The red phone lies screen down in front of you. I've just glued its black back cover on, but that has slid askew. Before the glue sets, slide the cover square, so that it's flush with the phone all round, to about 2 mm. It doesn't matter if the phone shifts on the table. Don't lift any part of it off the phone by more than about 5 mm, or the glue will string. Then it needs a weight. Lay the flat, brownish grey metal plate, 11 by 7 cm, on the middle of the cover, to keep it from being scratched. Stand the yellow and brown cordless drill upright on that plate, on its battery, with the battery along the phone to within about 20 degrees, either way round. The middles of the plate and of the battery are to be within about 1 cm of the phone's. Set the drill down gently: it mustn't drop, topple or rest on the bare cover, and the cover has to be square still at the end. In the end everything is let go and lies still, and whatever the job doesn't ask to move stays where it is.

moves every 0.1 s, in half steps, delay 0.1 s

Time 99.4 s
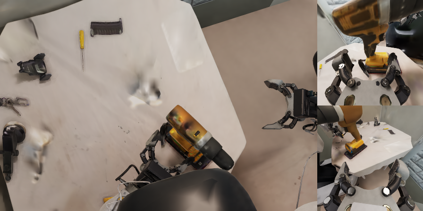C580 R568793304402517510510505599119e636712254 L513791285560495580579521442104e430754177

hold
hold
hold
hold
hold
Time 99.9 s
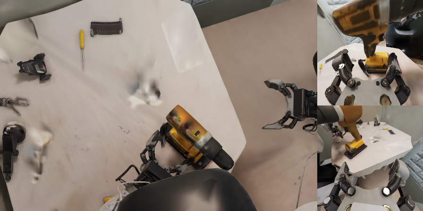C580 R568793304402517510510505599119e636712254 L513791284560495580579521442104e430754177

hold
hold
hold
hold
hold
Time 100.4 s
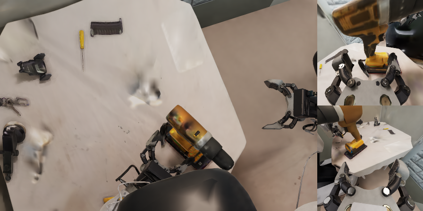C580 R568793304402517510510505599119e636712254 L513791284560495580579521442104e430754177

done
